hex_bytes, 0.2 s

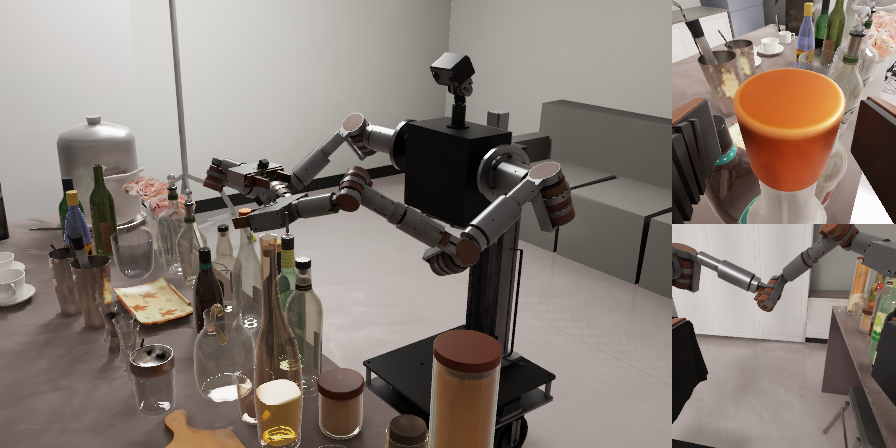R -172 570 1927, 70 0 -72, -72 0 -70, 72. L -218 558 1568, -87 30 40, 42 0 91, 58. Base. Camera 842, 0 34 94, 100 0 0

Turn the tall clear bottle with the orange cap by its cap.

80080080080080080000082B8087FB7FC8197FD332800800800
